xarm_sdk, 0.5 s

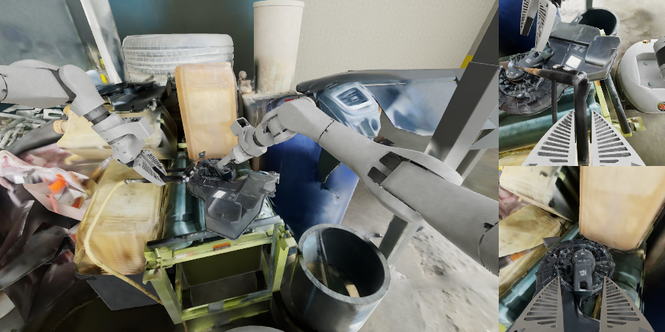R 736 107 787, 53 49 -69, 68 -74 -1, 74. L 586 315 813, 8 -42 -90, -100 -2 -8, 26. Base. Camera 46 24 1221, 84 0 -55, 0 -100 1
right.set_servo_cartesian([736.1, 107.0, 787.2, -179.3, -46.5, 42.0])
right.set_gripper_position(521)
left.set_servo_cartesian([586.1, 314.8, 812.9, -174.9, -25.0, -91.1])
left.set_gripper_position(187)
base.move(0.0, 0.0, 0.0)

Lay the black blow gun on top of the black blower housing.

right.set_servo_cartesian([642.3, 28.3, 826.2, -178.5, -46.3, 41.8])
right.set_gripper_position(525)
left.set_servo_cartesian([614.5, 246.1, 809.7, -174.1, -26.5, -90.8])
left.set_gripper_position(3)
base.move(0.0, 0.0, 0.1)
